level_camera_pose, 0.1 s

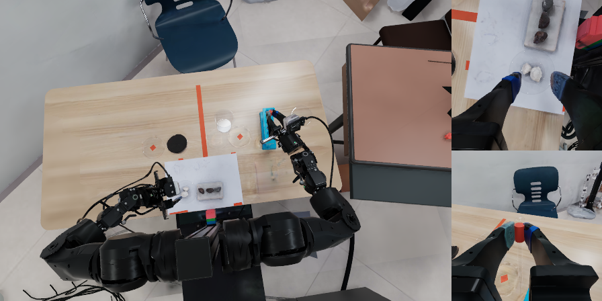R 148 788 323, -48 11 87, 88 11 47, 9. L -167 929 70, 60 78 18, 28 0 -96, 35. Camera 1015, 0 97 23, 100 0 0
R537697331452511587588511547009 L458732267560578518528500404035

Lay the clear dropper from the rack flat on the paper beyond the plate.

R529701327444524579583510555000 L458732267560578518528501404037
